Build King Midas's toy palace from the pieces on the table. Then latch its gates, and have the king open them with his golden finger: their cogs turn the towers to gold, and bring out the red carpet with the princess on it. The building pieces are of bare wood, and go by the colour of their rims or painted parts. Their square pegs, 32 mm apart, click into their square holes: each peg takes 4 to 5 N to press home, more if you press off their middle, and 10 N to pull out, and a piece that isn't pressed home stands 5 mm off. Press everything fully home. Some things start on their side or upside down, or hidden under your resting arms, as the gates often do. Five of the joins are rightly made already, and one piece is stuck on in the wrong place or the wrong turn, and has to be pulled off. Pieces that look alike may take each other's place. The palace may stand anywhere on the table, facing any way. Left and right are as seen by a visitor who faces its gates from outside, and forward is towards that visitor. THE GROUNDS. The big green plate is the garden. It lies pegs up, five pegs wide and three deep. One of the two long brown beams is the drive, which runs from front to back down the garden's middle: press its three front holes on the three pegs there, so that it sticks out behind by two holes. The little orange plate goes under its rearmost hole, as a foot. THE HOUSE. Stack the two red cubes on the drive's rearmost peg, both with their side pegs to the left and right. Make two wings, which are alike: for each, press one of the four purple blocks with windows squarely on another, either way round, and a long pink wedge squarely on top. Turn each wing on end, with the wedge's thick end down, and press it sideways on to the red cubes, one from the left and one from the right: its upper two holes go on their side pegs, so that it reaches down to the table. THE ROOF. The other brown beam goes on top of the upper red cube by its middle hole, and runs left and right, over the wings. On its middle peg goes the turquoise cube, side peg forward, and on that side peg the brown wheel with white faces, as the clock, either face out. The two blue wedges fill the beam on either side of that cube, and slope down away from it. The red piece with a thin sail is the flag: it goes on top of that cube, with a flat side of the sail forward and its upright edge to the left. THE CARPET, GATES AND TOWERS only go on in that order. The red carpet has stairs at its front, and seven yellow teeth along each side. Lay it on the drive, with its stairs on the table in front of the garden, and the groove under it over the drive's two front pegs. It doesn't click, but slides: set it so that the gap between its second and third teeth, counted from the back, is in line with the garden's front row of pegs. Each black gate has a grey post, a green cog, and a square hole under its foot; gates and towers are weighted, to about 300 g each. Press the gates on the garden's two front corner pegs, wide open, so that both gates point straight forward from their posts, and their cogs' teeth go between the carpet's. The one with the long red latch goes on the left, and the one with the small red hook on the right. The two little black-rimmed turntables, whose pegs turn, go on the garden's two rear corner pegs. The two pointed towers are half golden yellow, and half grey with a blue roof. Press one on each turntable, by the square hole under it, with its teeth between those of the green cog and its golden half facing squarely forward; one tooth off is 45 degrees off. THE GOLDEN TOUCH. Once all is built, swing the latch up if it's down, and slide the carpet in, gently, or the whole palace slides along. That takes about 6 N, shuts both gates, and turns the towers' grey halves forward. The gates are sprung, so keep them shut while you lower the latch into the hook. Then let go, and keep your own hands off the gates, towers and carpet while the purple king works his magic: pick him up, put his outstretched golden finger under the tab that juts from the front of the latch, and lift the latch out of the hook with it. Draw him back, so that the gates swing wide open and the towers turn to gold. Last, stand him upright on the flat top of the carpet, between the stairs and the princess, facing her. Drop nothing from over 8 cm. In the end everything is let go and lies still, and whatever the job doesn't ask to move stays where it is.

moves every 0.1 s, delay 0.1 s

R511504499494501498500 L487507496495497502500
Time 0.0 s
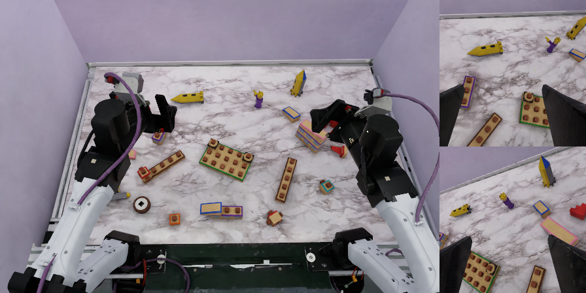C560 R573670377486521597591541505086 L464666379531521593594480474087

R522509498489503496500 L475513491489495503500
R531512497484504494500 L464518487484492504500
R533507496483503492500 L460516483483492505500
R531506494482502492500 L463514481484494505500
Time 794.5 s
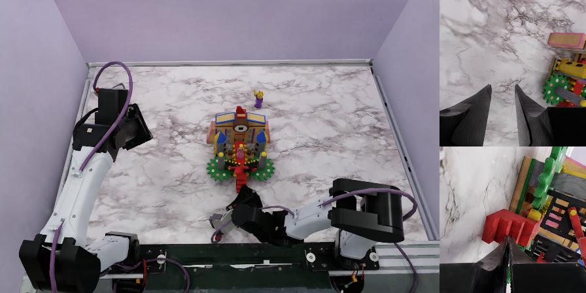C560 R520733349458551575470414542000 L452690370507575565591468526026

R498489520503504505500
R498489520503504505500
R499489520503504504500
R499489518503504504500
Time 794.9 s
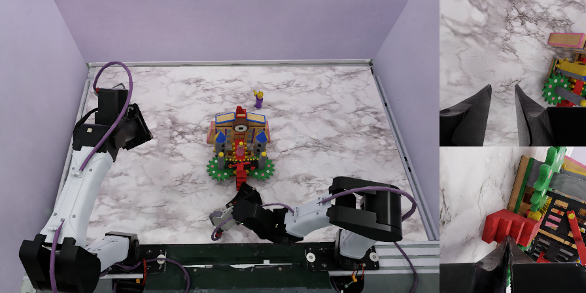C560 R520733351457551575470414542000 L452690370507575565591468526026

R498489516503504504500
R498489515503505505500
R498489514503505505500
R498489514503505505500
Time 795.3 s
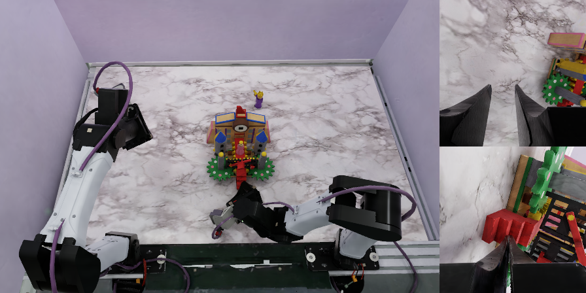C560 R520733352457551574470414542000 L452690370507575565591468526026

R498489514503505505500
R498489514503505504500
R498489514503505505500
R498489514503505505500
R498489515503505505500
R498489516503505504500
R498489517503504504500
R498489517503504504500
R498489518503505504500
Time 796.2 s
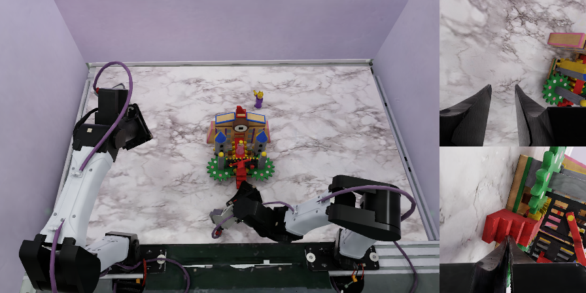C560 R520733352457551574470414542000 L452690370507575565591468526026

R498489516503505505500
R498489516503505505500
R498489515503505505500
R498489514503505505500
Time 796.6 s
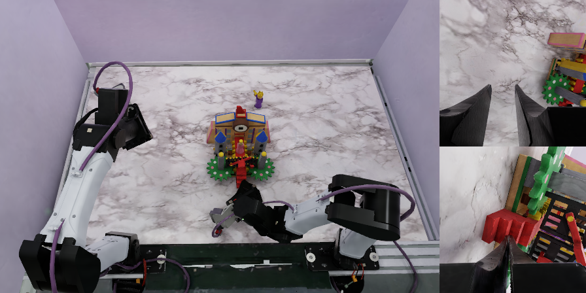C560 R520733353457551575470414542000 L452690370507575565591468526026

R498489514503505505500
R498489514503504504500
R498489514503504504500
R498489514503505504500
R498489514503505505500 L508500500498507503474
R498489514503505505500 L515499501497514506474
R498489514503505505500 L521498502496521508485
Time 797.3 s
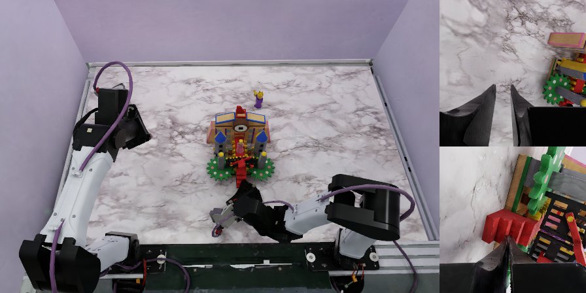C560 R520733353457551575470414542000 L452691370508575565592469525008

R498489514503505505500 L525497503495524510500
R498489514503504504500 L525496502495525510500
R498489514503504504500 L525497499494526510500
R498489514503505505500 L524498498494526510500
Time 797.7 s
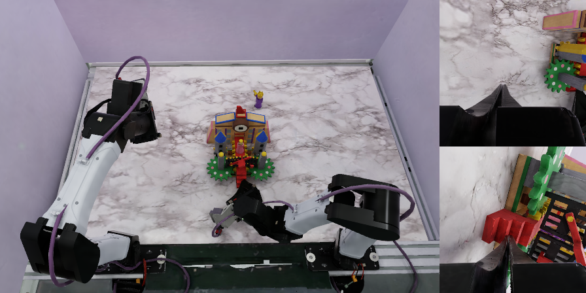C560 R520733353457551575470414541000 L460690372516578560597477504000

R498489514503505505500 L524499497494527510500
R498489514503505505500 L524500496495527510500
R498489514503505505500 L525500495495527510500
R498489514503505505500 L525500494495527510500
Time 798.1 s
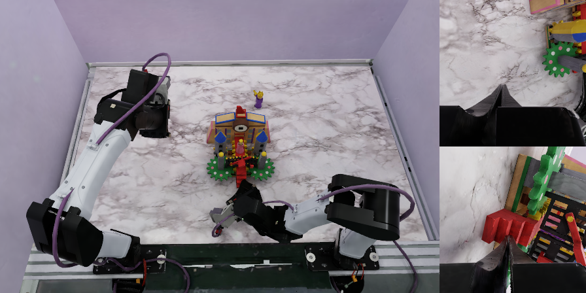C560 R520733353457551575470414541000 L468689372523582552597486480000

R498489514503505504500 L525500494495527509500
R498489514503504504500 L525501494495527509500
R498489514503504504500 L525502493495528509500
R498489514503505505500 L525503492495528508500
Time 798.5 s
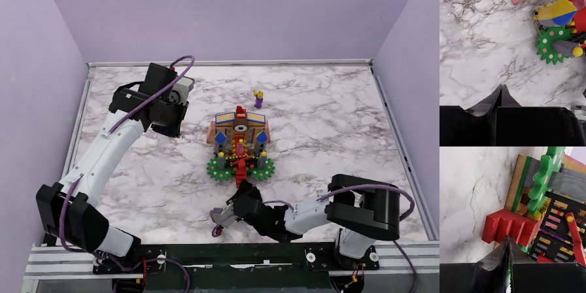C560 R520733353457551575470414541000 L476689372528585544590493456000

R498489513503505505500 L526503491495528508500
R498489513503505505500 L525503490496528508500
R498489513503504505500 L526503490496528507500
R498489513503504504500 L526504489496528507500
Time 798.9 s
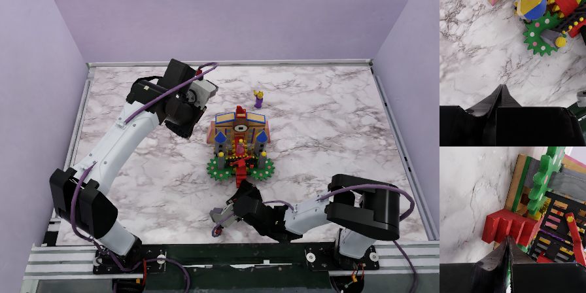C560 R520733353457551575470414541000 L485690371532588534575498434000

R498489513503504504500 L527504488496528507500
R498489513503505505500 L528506487496528507500
R498489513503505505500 L528507486495529507500
R498489513503505505500 L528509485495528506500
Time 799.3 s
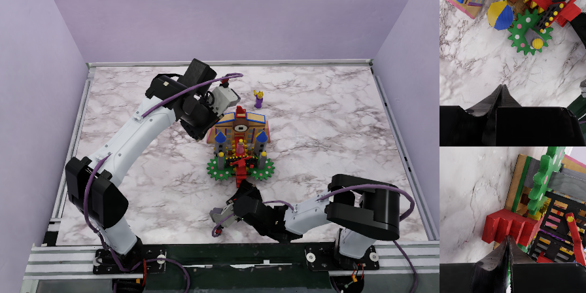C560 R520733353457551575470414541000 L494691369535591524555501416000

R498489513503504504500 L528510485495528506500
R498489513503504504500 L529513483495528506500
R498489513503504504500 L530514482495529505500
R498489513503505505500 L529517482496526504500
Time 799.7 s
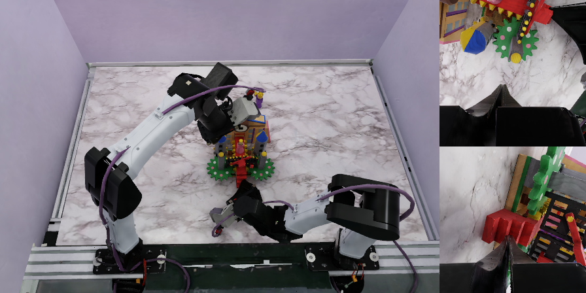C560 R520733353457551575470414541000 L503694366535593514531503405000

R498489513503505505500 L525518484496522504500
R498489513503505505500 L521517486496518503500
R498489514503504505500 L515512491496512502500
R498489514503504504500 L511511494497508501500
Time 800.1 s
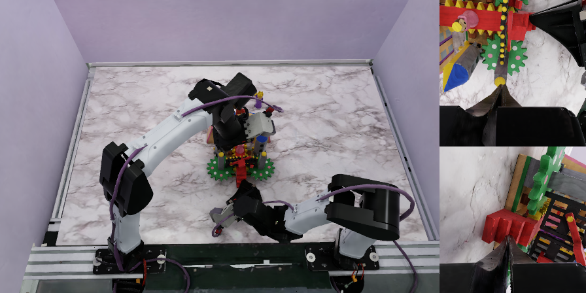C560 R520733353457551575470414541000 L511699362534594505510502400000

R498489513503505504500 L509510496497504500500
R498489513503505505500 L510511496497503500500
R498489513503505505500 L510513495497503500500
R498489513503504504500 L508514495496502501500
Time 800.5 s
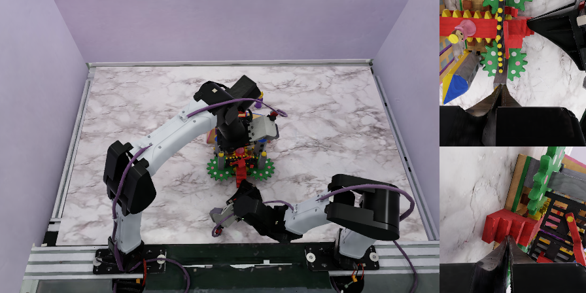C560 R520733353457551575470414541000 L513700362534594504506502400000

R498489513503504504500 L506516494496502502500
R498489513503505504500 L505517494496501502500
R498489513503505505500 L505518494496501502500
R498489513503505505500 L504517494496501502500
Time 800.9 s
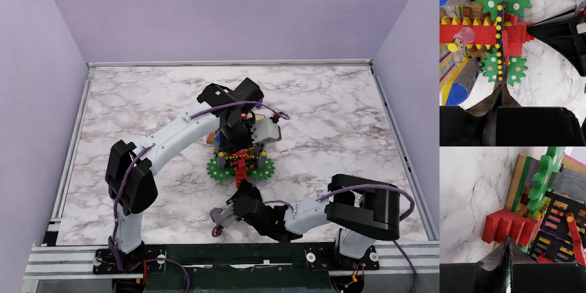C560 R520733353457551575470414541000 L515702362535594504505503400000

R498489513503505505500 L503513495496500502500
R498489513503504504500 L502511496496500502500
R498489513503504504500 L501510495496500502500
R498489513503505504500 L501510495496500502500
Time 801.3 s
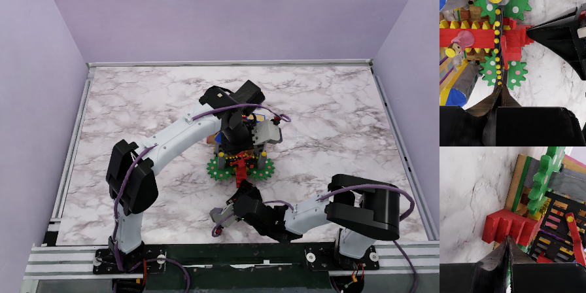C560 R520733353457551575470414541000 L516704362535594504504503400000

R498489513503505505500 L500509495496500502500
R498489513503505505500 L500509494495500502500
R498489513503505505500 L500509494495500502500
R498489513503504504500 L500509494495500502500
R498489513503504504500 L500509494495500502500
R498489513503504504500 L500509494495500502500
R498489513503505505500 L500509494495500502500
R498489513503505505500 L499508494496500502500
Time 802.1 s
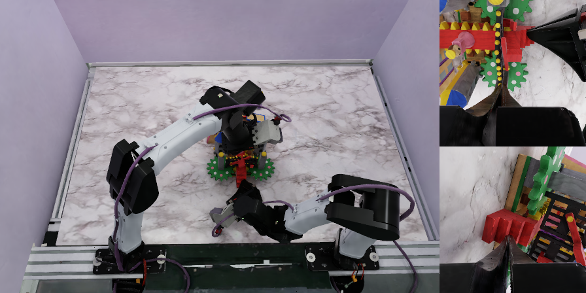C560 R520733353457551575470414541000 L516704362535594504504502400000

R498489513503505505500 L499505495497500502500
R498489513503505505500 L498501495
R498489513503504504500 L498501495
R498489513503504504500 L498501495
R498489513503504504500 L497501496
R498489513503505505500 L497501496
R498489513503505505500 L497501496
R498489513503505505500 L497501496
R498489513503505505500 L497501496
R498489513503504504500 L497501496
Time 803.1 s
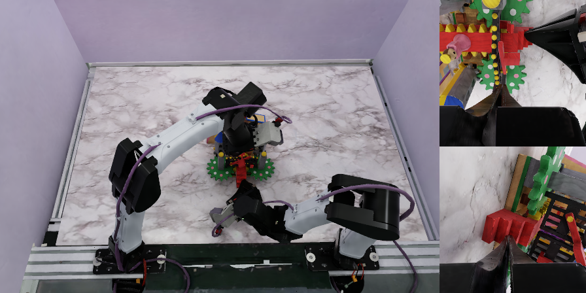C560 R520733353457551575470414541000 L517706361534594502503501400000

R498489513503504504500 L498501497
R498489513503504504500 L499500498
R498489513503505505500
R498489513503505505500
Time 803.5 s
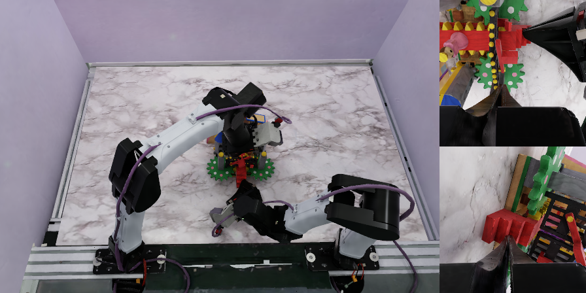C560 R520733353457551575470414541000 L516706361533594501504500400000

R498489513503505505500
R498489513503505505500
R498489513503504504500 L502505498
R498489513503504504500 L505510496
R498489513503505504500 L507514495
R498489513503505505500 L509515496502500499500
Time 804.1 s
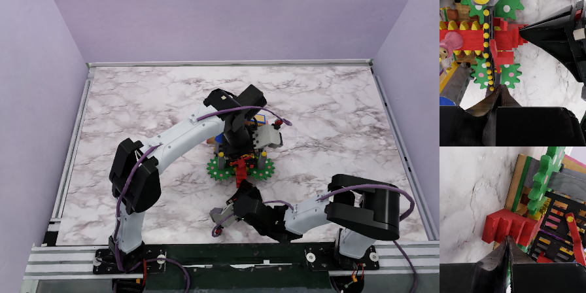C560 R520733353457551575470414541000 L516708359532595499504498400000

R498489513503505505500 L511510500503499498500
R498489513503505505500 L512507504504499498500
R498489513503504504500 L512503507504499498500
R498489513503504504500 L511504508504499498500
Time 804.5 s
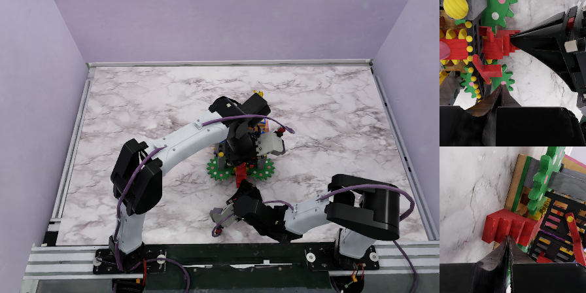C560 R520733353457551575470414541000 L518711357532595498503497400000

R498489513503505505500 L510505509504499499500
R498489513503505505500 L510504509504499499500
R498489513503505505500 L510504509504499499500
R498489513503504504500 L510504509504499499500
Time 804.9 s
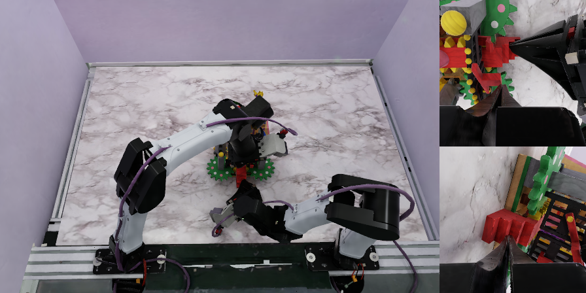C560 R520733353457551575470414541000 L520714356532595498503497400000

R498489513503504504500 L510503510504499498500
R498489513503504504500 L510503510505499498500
R498489513503505505500 L509502510505499498500
R498489513503505505500 L509503510505499498500
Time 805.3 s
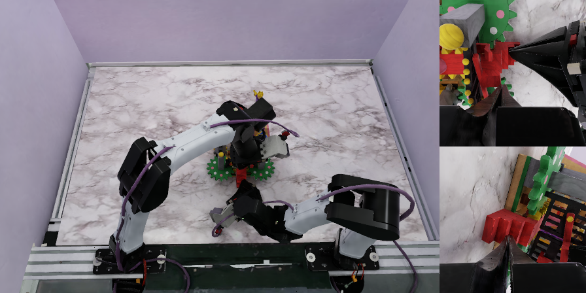C560 R520733353457551575470414541000 L522716356531595497503496400000

R498489513503505505500 L508505509505499498500
R498489513503505505500 L507507509505499499500
R498489513503504504500 L503511507503499501500
R498489513503504504500 L499515505502499503500
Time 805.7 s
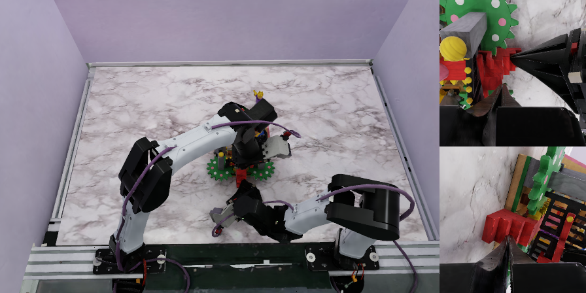C560 R520733353457551575470414541000 L523717357533595498503497400000

R498489513503504504500 L497514505501499503500
R498489513503505505500 L497511505502499503500
R498489513503505505500 L498506505502499502500
R498489513503505505500 L499501506503499501500
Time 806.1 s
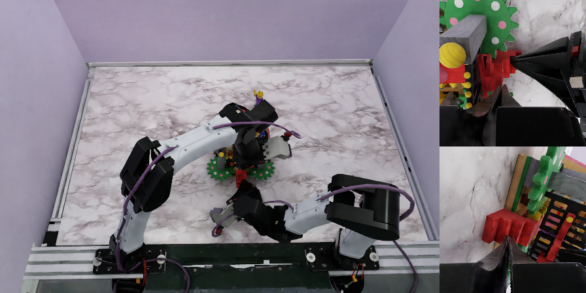C560 R520733353457551575470414541000 L524718357533595498503497400000

R498489513503505505500 L500496507504499500500
R498489513503504504500 L501491508504499500500
R498489513503504504500 L499482508504499500500
R498489513503504504500 L496473508504499500500
R498489513503505505500 L497476508504499500500
R498489513503505505500 L496483507504499500500
R498489513503505505500 L495490506503500501500
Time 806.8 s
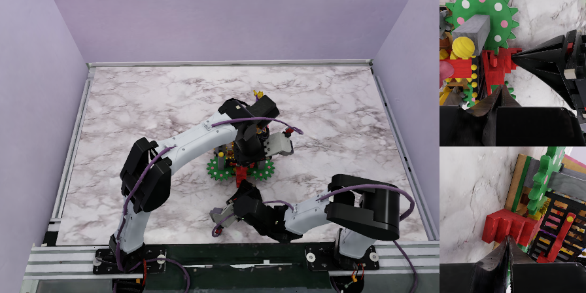C560 R520733353457551575470414541000 L524713357533594499503497400000

R498489513503504505500 L496492506504500500500
R498489513503505504500 L497492507504500500500
R498489513503505505500 L498491507504499499500
R498489513503505505500 L498491508504499499500
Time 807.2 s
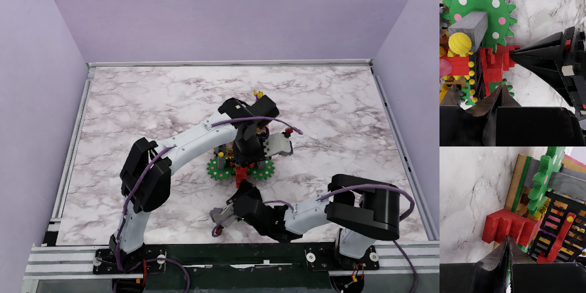C560 R520733353457551575470414541000 L524713357532595498503497400000

R498489513503504505500 L498491508504499499500
R498489513503505504500 L499491507504500499500
R498489513503505504500 L499491507504500499500
R498489513503505505500 L499491507504500499500
R498489513503504505500 L499491507504500499500
R498489513503505505500 L499491507504500499500
R498489513503505504500 L499491507504500499500
R498489513503505505500 L499492506504500499500
R498489513503504504500 L499493505504500500500
R498489513503504504500 L499494504503500500500
R498489513503505504500 L499494504503500499500
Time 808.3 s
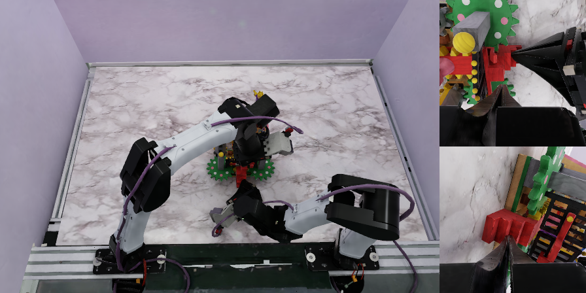C560 R520733353457551575470414541000 L524712357532595499504498400000

R498489513503505505500 L499494504
R498489513503505505500 L499495503
R498489513503505505500 L499495503
R498489513503504505500 L499495503
R498489513503504504500 L499495503
R498489513503505504500 L499495503
R498489513503505505500 L499495503
R498486508503505505500 L497486503
R497484503502505504500 L494477503
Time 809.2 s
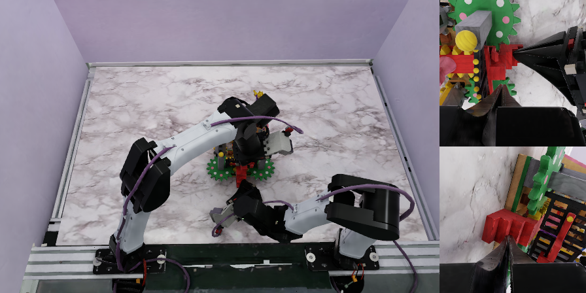C560 R520733353457551575470414541000 L523712358532595500504499400000

R497481498502505504500 L486466503502498499500
R497477492502505504500 L478457504502496499500
R496476490502504505500 L473459504502495499500
R493471488502504507500 L465465505503491499500
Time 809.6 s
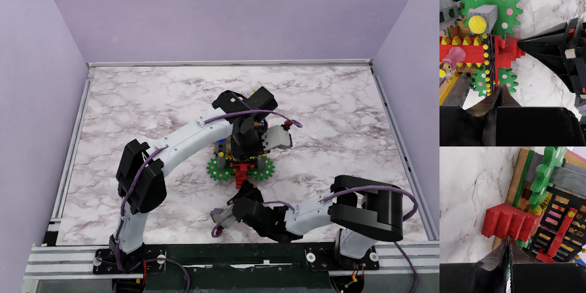C560 R522731352461551576469415541000 L521704359534594502505501400000

R490469486500503508500 L459473505503487499500
R490469486499503508500 L458481504503486499500
R491462490498504509540 L454489505502482499500
R494457494496505509540 L454495507503480498500
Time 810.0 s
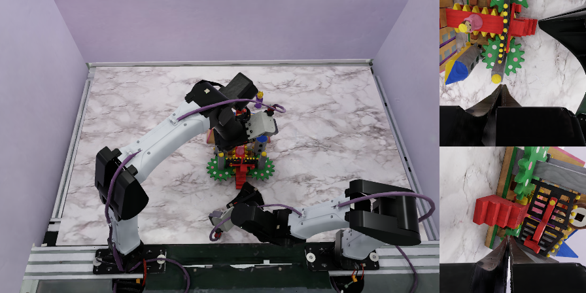C560 R521725348461550578471413541003 L510693360537592511515506401000

R495460497496505509540 L463499508503482498500
R498457500495506509519 L465500511504481496500
R503456502493506508515 L467500513506481495500
R505458504493506507508 L468503512505481496500
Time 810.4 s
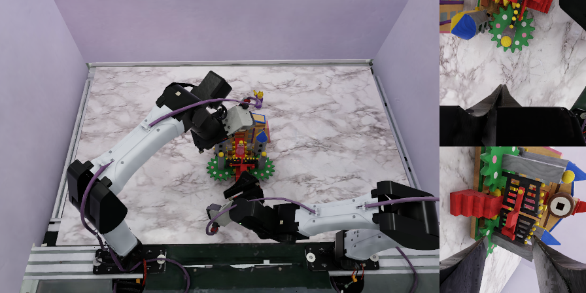C560 R520714348462549578478413544052 L497691361536591520531508405000

R509455506492507509500 L468502513506481496500
R512456507491507509500 L470502514506481495500
R514457507490507509500 L468504514506481496500
R516456507489507511500 L465504514506480496500
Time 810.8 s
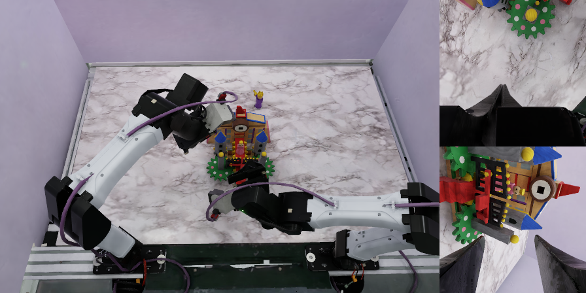C560 R524701350466551579487414549056 L485691362534589531547512412000

R518456507488508512500 L465503515507480496500
R519460507487508512500 L467503514507481496500
R515466509486509514500 L464503514507480495500
R512472511485510515500 L461502515508479495500
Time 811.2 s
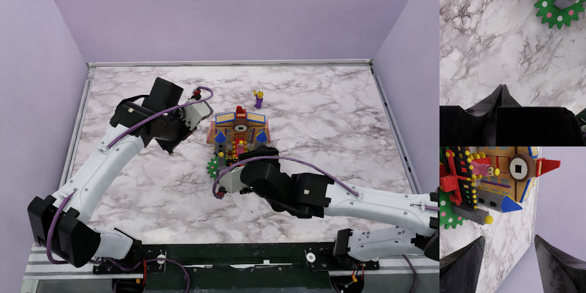C560 R530689355469554578500418557056 L473691364530586542562515423000

R507480508487508514500 L467503514507482496500
R499486512487509515500 L466502515507482496500
R491493516487509515500 L465502515508481496500
R488497516488508514500 L468503514506483497500
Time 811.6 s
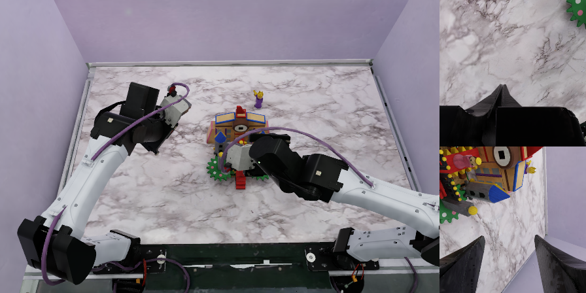C560 R534683360473559576515424563056 L462691366525581552575518437000

R487497522488510517500 L469502513506484497500
R487495525488511520500 L472500514507485497500
R488492532488514522500 L474502512506486497500
R488492535488515524500 L477502510505488497500
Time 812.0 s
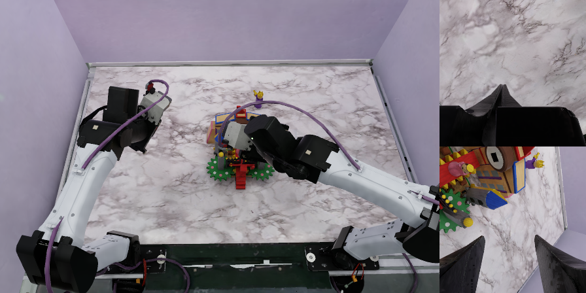C560 R533684368478564573531433568056 L451691368517578560584520450000

R491494534488515524500 L487501510504492498500
R493494533488514525500 L494503510503495498500
R495493535489515525500 L499504509501497498500
R495491536489515525500 L499505507501497498500
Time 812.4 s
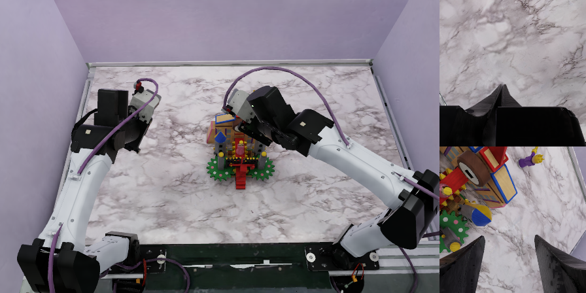C560 R535685380481568570553447566056 L447690369514576564587521456000

R494491539490514524500 L499504507501497498500
R493493541491513523500 L499504507501497498500
R491494532493510520500 L499504507500497499500
R490496533494508519500 L499504507500497499500
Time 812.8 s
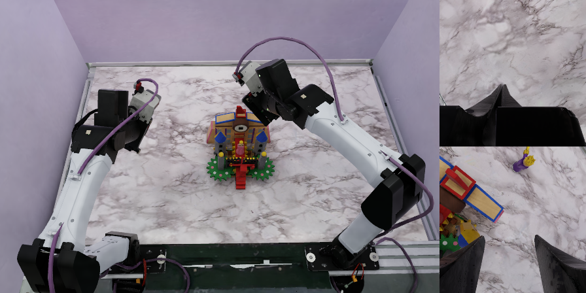C560 R537685394482571568572463558056 L447690369514575564588521456000

R489496535495508518500 L499504507500497499500
R490494542495508519500 L499504507500497499500
R492498545496509518500 L499504507500497499500
R493502543496508517500 L500504507
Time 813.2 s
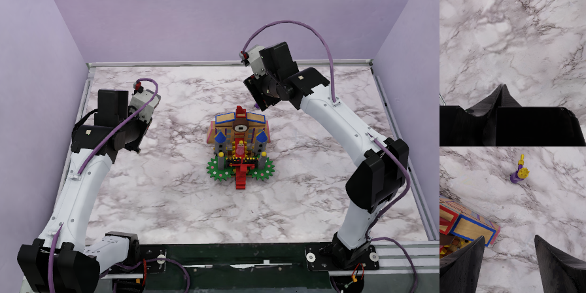C560 R537687406481573566582475552056 L447690369514575564588521457000

R493504542496507517500 L500504505
R491498529498504514500 L500504503
R493501529498504514500 L500503502
R495504529499504513500 L500503501
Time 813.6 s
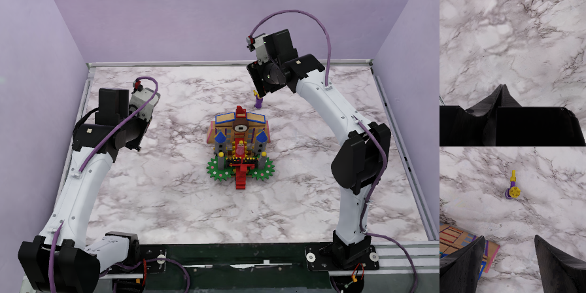C560 R539692418481574564588485544056 L447690370513575565589520459000

R495507536499505514500 L500504501
R495505529500504512500 L500504501
R494507525501503511500 L500504501
R492504519502502511500 L500504501
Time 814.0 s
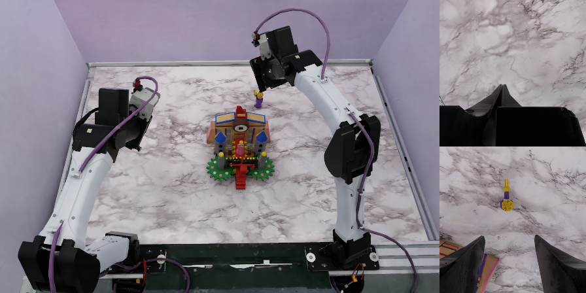C560 R541699426481576562592491538056 L447690370513575565589520459000

R489501521504501511500 L500504500
R490499520504500510500 L500503500
R491502517504500509500 L500502500
R490500514505499508500
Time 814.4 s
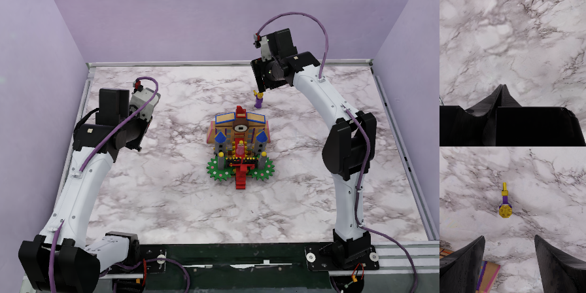C560 R541704429481577561593495536056 L447691370513575565589520459000

R489498512505499508500
R490500510505499507500
R490498509504499507500
R491499508504498507500
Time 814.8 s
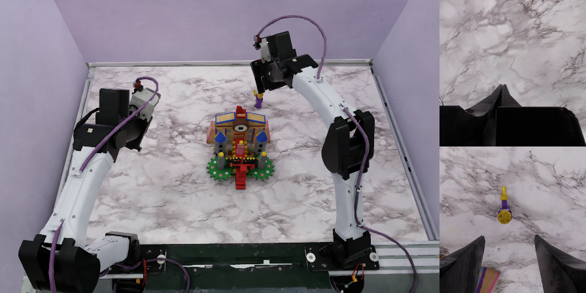C560 R541707430480576562593496536056 L447691370513575565589520459000

R491498508504498507500
R491500507504498507500
R491497507504499506500
R491493508504499506500
